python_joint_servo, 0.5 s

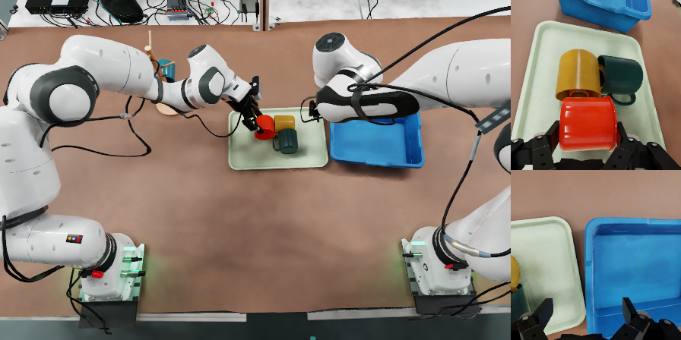R joints 47 13 -7 -123 -8 126 53, 417 -218 134, -3 -22 -98, -12 -97 22, 89. L joints -6 42 -37 -109 -21 148 72, 448 24 63, -25 -54 -80, -96 5 27, 71. Camera -116 36 1043, 37 1 -93, -2 -100 -2
right.servo_j([0.818, 0.220, -0.123, -2.142, -0.139, 2.199, 0.922])
right.gripper.move(0.089)
left.servo_j([-0.104, 0.738, -0.646, -1.894, -0.374, 2.589, 1.262])
left.gripper.move(0.071)

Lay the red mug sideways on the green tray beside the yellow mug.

left.servo_j([-0.128, 0.748, -0.625, -1.876, -0.355, 2.587, 1.248])
left.gripper.move(0.031)
